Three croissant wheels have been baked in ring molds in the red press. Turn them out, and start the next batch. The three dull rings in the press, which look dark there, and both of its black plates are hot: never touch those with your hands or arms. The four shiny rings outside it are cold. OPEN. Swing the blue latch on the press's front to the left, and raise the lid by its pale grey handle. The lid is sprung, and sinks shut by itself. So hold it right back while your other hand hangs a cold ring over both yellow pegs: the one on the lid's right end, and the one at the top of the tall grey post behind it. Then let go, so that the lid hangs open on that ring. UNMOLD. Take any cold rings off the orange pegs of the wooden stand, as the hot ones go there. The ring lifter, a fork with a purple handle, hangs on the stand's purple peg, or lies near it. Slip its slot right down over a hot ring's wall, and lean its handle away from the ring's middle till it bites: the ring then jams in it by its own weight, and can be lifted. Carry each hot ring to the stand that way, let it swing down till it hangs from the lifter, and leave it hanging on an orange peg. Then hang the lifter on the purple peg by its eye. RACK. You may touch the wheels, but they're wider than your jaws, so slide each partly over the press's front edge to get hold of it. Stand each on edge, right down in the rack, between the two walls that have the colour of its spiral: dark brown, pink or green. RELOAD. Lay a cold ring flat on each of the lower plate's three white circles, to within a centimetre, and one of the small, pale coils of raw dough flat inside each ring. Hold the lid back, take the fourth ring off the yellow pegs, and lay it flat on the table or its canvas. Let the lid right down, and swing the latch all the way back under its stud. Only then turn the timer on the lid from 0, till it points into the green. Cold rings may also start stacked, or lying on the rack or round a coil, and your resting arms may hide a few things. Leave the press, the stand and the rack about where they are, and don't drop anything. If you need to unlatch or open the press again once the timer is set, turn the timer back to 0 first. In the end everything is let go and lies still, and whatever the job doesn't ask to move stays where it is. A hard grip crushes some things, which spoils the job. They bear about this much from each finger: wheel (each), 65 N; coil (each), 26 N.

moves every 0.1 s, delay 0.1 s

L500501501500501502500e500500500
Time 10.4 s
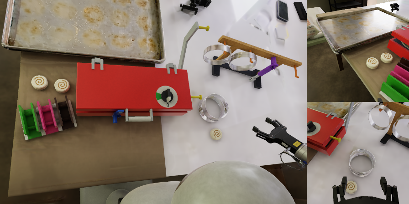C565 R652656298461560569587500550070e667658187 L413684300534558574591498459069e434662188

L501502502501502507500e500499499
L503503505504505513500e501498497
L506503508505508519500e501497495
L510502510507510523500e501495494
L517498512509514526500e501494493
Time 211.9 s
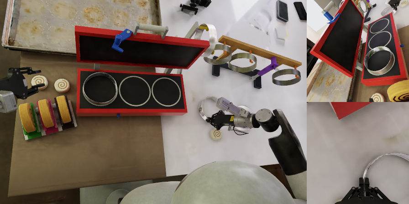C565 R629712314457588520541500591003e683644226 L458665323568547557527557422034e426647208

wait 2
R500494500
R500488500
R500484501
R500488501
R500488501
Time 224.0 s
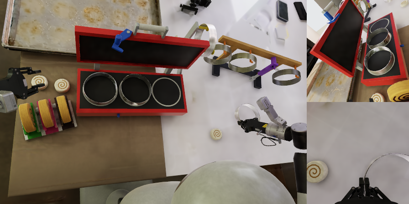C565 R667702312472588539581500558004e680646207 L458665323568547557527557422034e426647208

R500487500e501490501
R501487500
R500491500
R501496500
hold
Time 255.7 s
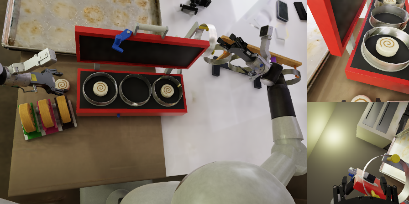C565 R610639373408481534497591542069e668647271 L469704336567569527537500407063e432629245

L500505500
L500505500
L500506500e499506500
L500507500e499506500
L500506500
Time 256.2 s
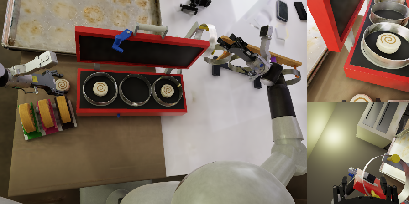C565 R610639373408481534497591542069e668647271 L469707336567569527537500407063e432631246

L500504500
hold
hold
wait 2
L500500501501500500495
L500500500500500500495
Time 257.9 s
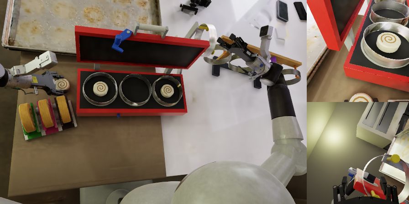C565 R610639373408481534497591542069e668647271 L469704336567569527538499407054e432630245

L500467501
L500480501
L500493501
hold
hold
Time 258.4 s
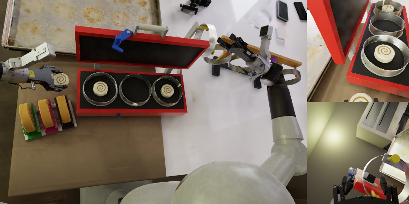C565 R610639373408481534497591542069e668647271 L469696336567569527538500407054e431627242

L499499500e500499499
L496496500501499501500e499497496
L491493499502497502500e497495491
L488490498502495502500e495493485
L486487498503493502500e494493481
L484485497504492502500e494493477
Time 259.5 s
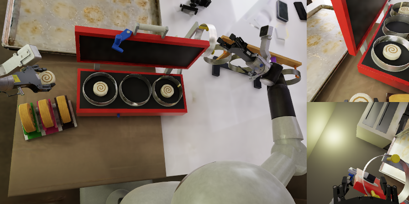C565 R610639373408481534497591542069e668647271 L459685331555567550560511420054e427627222

L508488494506493496500e495515473
L517488494506495495500e496520477
L525488496506496494500e497523481
L532487497506498494500e498525487
L538486498507500495500e499526492
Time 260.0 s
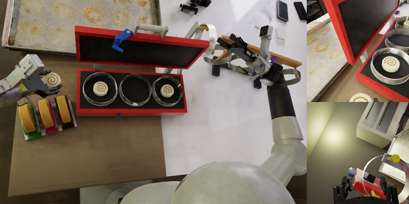C565 R610639373408481534497591542069e668647271 L470679330555557561567514427054e425634212

L543484498507502495500e499526497
L546486495505503494500e500522501
L547488494505504496500e501525505
L550489493505505497500e502533509
L555489490505506497500e502540512
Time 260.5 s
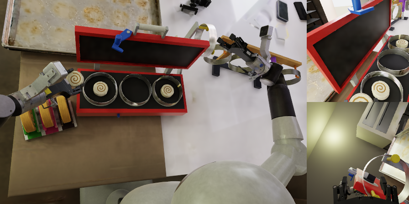C565 R610639373408481534497591542069e668647271 L488671330560547564565518426054e425639212

L555487489505507497500e503545514
L550489488504507497500e504548515
L540493490503506498500e504550513
L520499494501503499500e504549509
L506500498e504548505
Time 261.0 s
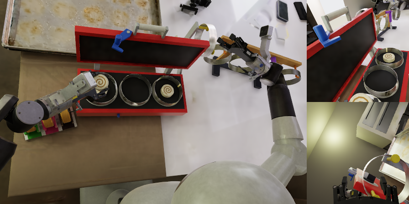C565 R610639373408481534497591542069e668647271 L505667327566542562560521423054e425640216

L502500499e504547504
Le504547504
Le504547504
Le504547504
L515504503496500500500
L529508506493500501500
L524505504496501501500
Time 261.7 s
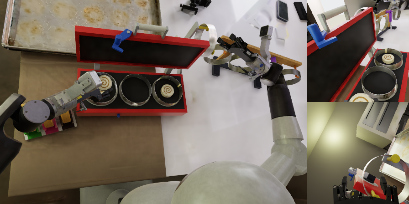C565 R610639373408481534497591542069e668647271 L510669328566546560560517422054e425639220

L523504504496501500500
L529508506493499500500e507487532
L524506504496500501500e506484525
L522505505496501502500
L528506507494500501500
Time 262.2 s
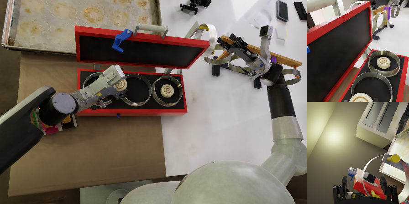C565 R610639373408481534497591542069e668647271 L524673331565552555560508421054e428634236

L522506505496500501500
L523507505495500501500e512484525
L529510507493500501500e518480532
L522505505497501502500
L514508503498500501500
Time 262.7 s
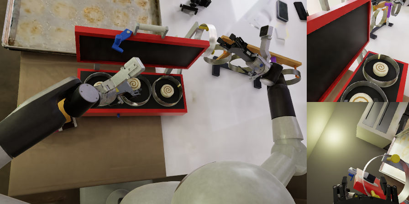C565 R610639373408481534497591542069e668647271 L536676333565557551560502420054e433631248

L513514504497499500500
L510519502
L504519501
L501512501
L501510501
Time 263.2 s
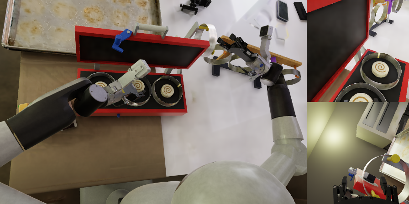C565 R610639373408481534497591542069e668647271 L539684334565558550561500420054e435633253

L500510501
L499510501
L500508501
L500505501
L500504501
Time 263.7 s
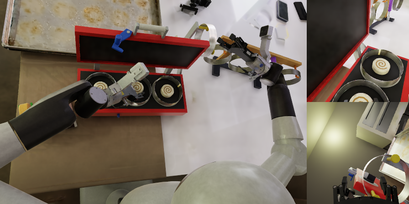C565 R610639373408481534497591542069e668647271 L539687334565558549561500420054e435636253

L500504501
L500506501
L500506501
L500504501
L499501502
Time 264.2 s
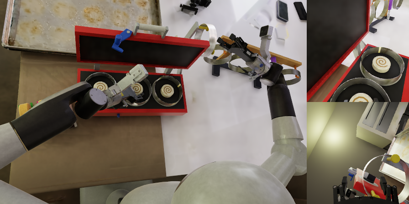C565 R610639373408481534497591542069e668647271 L539690334565558549561500420054e435638253

L499500502
hold
hold
hold
L500499501499500500514
L500499500499500500510
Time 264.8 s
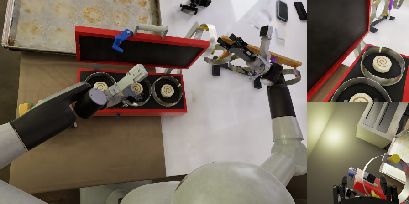C565 R610639373408481534497591542069e668647271 L539689335565558549561500421060e435639253

L500500500500500500507
hold
hold
hold
hold
L499499500e500499500
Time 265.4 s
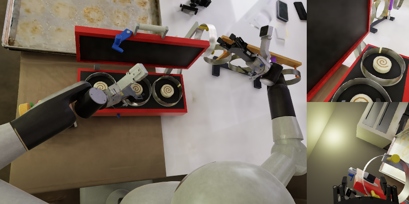C565 R610639373408481534497591542069e668647271 L539690335565558549561500421063e435638253

L495496501501500501500e498495497
L488492502503499502500e496490493
L482487504504498503500e494485489
L478482505505498503500e493481485
L474478505506497503500e491479481
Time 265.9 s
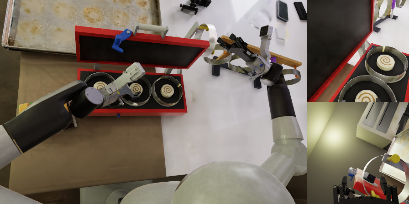C565 R610639373408481534497591542069e668647271 L531684336561558554563507422063e433633247

L471474504507496503500e490480476
L470470503507496501500e490481472
L469467501507495500500e490483468
L469465500508495499500e490487466
L473462497509496497500e491492464
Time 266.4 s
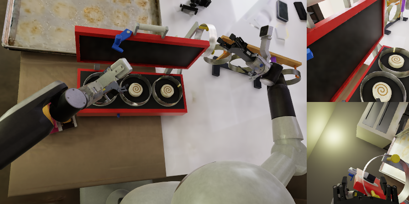C565 R610639373408481534497591542069e668647271 L517671336555553564568516428063e429626235

L476462495508496496500e492498464
L481461492508496494500e493503466
L487461490509497493500e494508468
L493462488509499492500e495513472
L499463487508500491500e496516476
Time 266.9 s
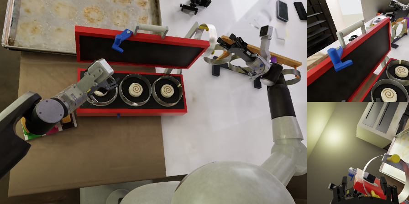C565 R610639373408481534497591542069e668647271 L508653331556537574573519435063e426628219

L503464487508501490500e497519481
L508466486508503490500e498520485
L510469485508504491500e498520490
L512472485507504492500e499518493
L512476487506504493500e500514496
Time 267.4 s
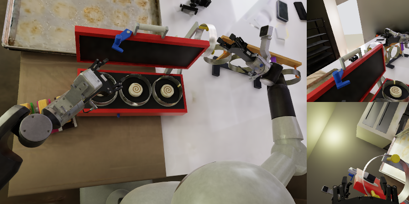C565 R610639373408481534497591542069e668647271 L513636324564516575573517434063e425637211

L511481488504504494500e500511498
L509486491503503496500e500509500
L506491495502502498500e500506501
L503495497e500504501
L501495498
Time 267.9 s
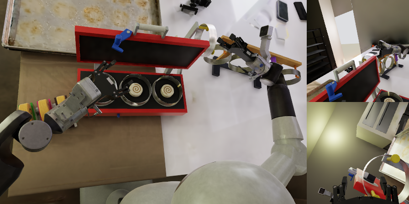C565 R610639373408481534497591542069e668647271 L516631321568511573571516432063e425640211

L501498499
hold
hold
L499498501501500499500e500504500
L495494504503500499500e500508501
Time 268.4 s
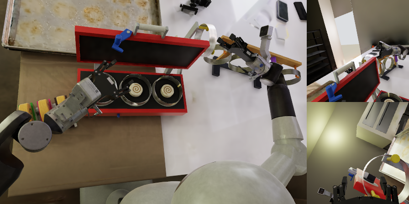C565 R610639373408481534497591542069e668647271 L516631321568510573571516432063e425642211

L489488508506500499500e500513502
L484483512509499500500e501518504
L482482515511499500500e502522508
L484481517512500500500e503526513
L487482518512501501500e505527520
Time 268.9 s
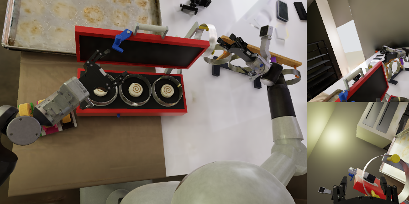C565 R610639373408481534497591542069e668647271 L509625326568500574571528435063e426651215

L493483519513503503500e507526527
L500486521513504505500e509524534
L510489522512505508500e512519540
L521492522511507510500e514512546
L530494521511508513500e516505549
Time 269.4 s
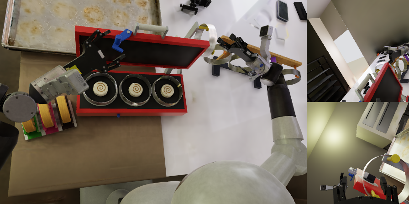C565 R610639373408481534497591542069e668647271 L513621338575497566557554438063e431660234

L537497521510508516500e518497550
L542498519510508518500e519489549
L543499517510507519500e520483545
L541501515509506520500e520479540
L536502513508505520500e519476535
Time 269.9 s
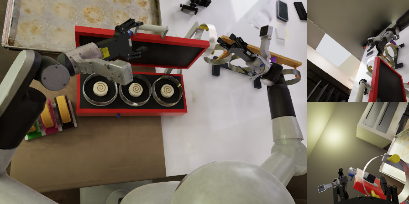C565 R610639373408481534497591542069e668647271 L533623348581516557525578443063e440656256

L530501512507503518500e518476528
L523501510506502515500e515478522
L516500507505502512500e511483515
L509500505503501507500e507489508
L503499502e502496503
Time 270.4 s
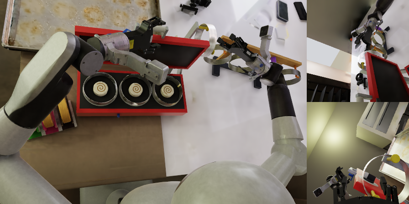C565 R610639373408481534497591542069e668647271 L542624352578529556505586449063e445648265

hold
hold
hold
hold
R495500499500500500460 L499502504500499500471
R491501499500500500460 L499503507500500500471
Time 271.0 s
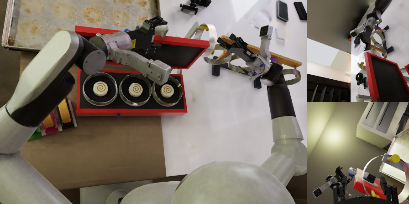C565 R608638372408481534497591542047e668647271 L541624353577529556505586449047e446647266

R490501499500500500466 L500505508500500500481
R492501500500501500485 L500506507500500500495
R493501499500501500494 L500505506
R496501499 L500504504
R497501500 L500504504
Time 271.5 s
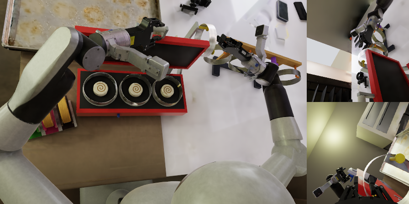C565 R604639372408481534497591542023e668647270 L541625356577529556505586449035e447648267

R496500500 L500504504
R495501499 L500505505
R496501499 L501504504
R497501500 L501504504
R498500500 L500503503
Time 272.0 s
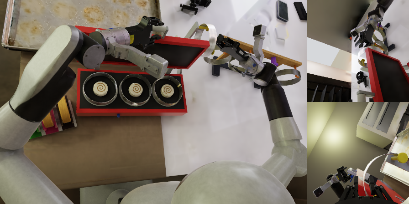C565 R601639372408481534497591542023e669647270 L541627358577529556505586449035e447648268

R498500500 L500503503
R498500500 L500504503
R498501500 L500504503
R498501500 L500503503
R499501500 L501503502
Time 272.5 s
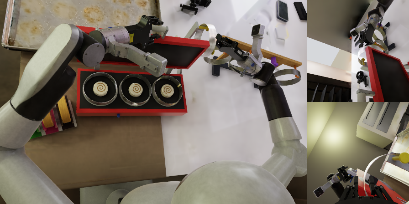C565 R599639371408481534497591542023e669647270 L541627359577529556505586449035e448648268

R499500500 L501503502
R499500500 L500503502
R499500500 L500503502
R499501500 L500503502
R499501500e499506500 L500503503
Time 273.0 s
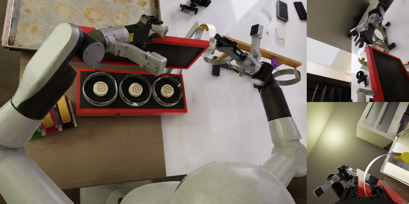C565 R598638371408481535497590543023e669648270 L541628360577529556505586449035e448648268

R499501500e499507500 L500503503
R498502500 L501503502
R496502500 L501503502
R497501499 L500502502
L500502501
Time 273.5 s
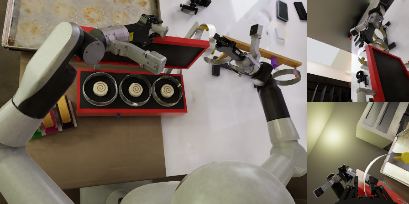C565 R597639371408481535497591542023e669649270 L541629361577529556505586449035e448648269

hold
hold
hold
hold
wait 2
R501500501500500500478 L500500500500500500466
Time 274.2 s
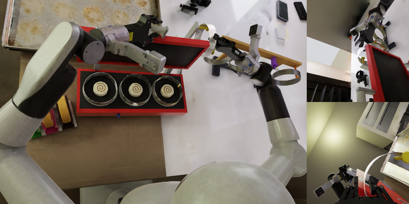C565 R597639371408481535497591542017e669649270 L541629361577529556505586449029e448649269

R500500500500500500478 L500500500500500500466
R500500500500499500489 L500500500500500500478
L500499500500500500482
L500499500500500500482
L500499500500500500482
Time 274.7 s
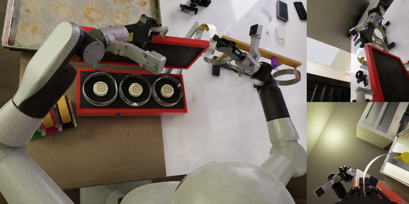C565 R598639372408481535497591542004e668649270 L541629361577529556505586449019e449649269

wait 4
L500499503
L500499506501500500490
R500499501 L499499509
R500499501 L499499510502499500490
R500499501 L499499507
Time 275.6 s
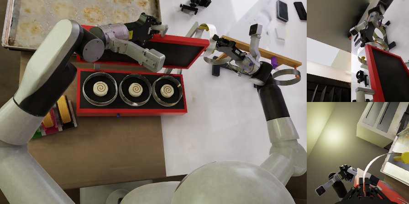C565 R597639372408481534497591542004e668649271 L540629364577529556504587450019e449648270

R501499502 L500499507
R500499503 L499500508502500500490
R500499503 L499500507
R500499503 L500499507
R501500503 L499499507501499500490
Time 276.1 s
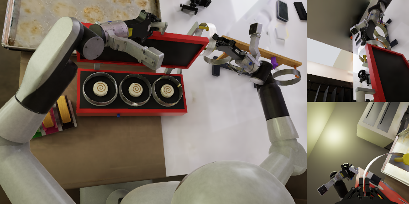C565 R597638372408481534497591542004e668649271 L540630366578528557504588452019e450649270

R501500503 L499500506
R501499503 L500500505502499500490
R501499502 L500499505
R501499501e499506500 L500499504
R501499502e499506500 L500499504
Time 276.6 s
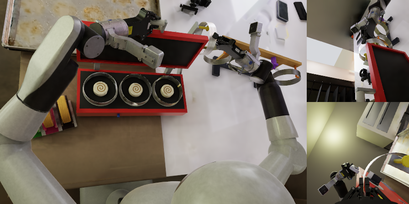C565 R597637373408481534497590543004e667650272 L540630368577527558504588454019e451649271

R501501503 L500499504
R500501503 L500499504
R500498502 L500499505501500500490
R501498502 L500499504
R501498502 L500499504
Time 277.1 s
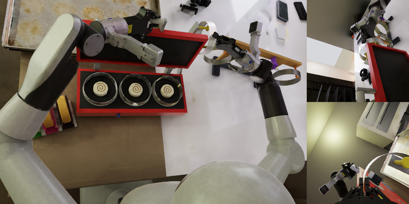C565 R597638374408481534497591542004e666650273 L540630369577527558504589454019e452649271

R500498502 L500499504501499500490
R500499502 L500500504
R501499502 L500500504501500499490
R501499502 L500499504
L500499503
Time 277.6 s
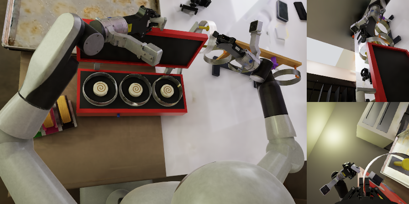C565 R597637374408481534497591542004e666650273 L540630370577526558504589455019e452649272

L500499503
L500499502
L500499502
L500499502
L500499502
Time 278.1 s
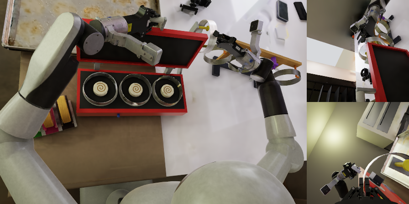C565 R597637374408481534497591542004e666650273 L540630371577526558504589455019e452649272

L500499502
L500499502
L500499502
L500499502
L500499502
L500499502
L500499502
R506500500 L500499502
R512501500 L500499502
R509499500 L500499502
R509498500 L500499502
R513498500 L500499502
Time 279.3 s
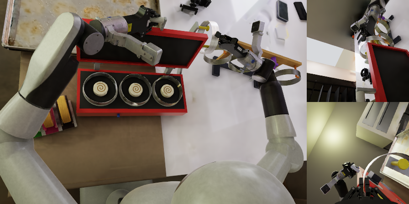C565 R601638375408481534497591542004e666650273 L540630370577526558504589455019e452649272

R515498501 L500499502
R513498501 L500499502
R511498501 L500499502
R510498501 L500499502
R509498501 L500499502
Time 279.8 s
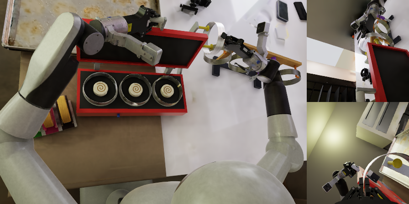C565 R608638375408481534497591542004e665650274 L540630370577526558504589455019e452649272

R505498500 L500499502
R506495500 L500499502
R510492500e501490501 L500499502
R509493501e501490501 L500499502
R505489501 L500499502
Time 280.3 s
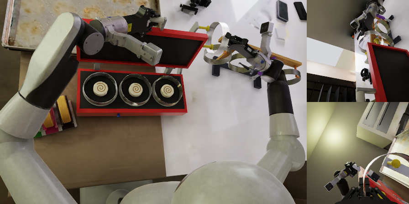C565 R611636376408481534497591542004e665648275 L540630370577526558504589455019e452649272

R504486500 L500499502
R503484500 L500499502
R502489500 L500499502
R501494500 L500499502
R500498500 L500499502
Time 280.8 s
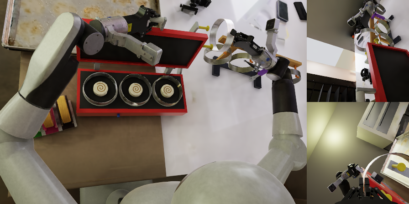C565 R612632376408481534497591542004e665646275 L540630371577526558504589455019e452649272

R500498499 L500499502
R500498499 L500499502
R500498500 L500499502
L500499502
L500499502
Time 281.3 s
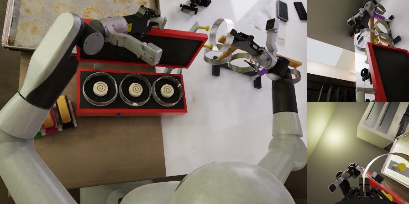C565 R612632376408481534497591542004e666646274 L540630371577526558504589455019e452649272

L500499502
L500499502
L500499502
L500499502
L500499502
R501503496501500498498e503500496 L500499502
R501510485501499494498e509500488 L500499502
R504518471502497488498e517501477 L500499502
R506527459502496483498e521500468 L500499502
R508530450503495480498e523498460 L500499502
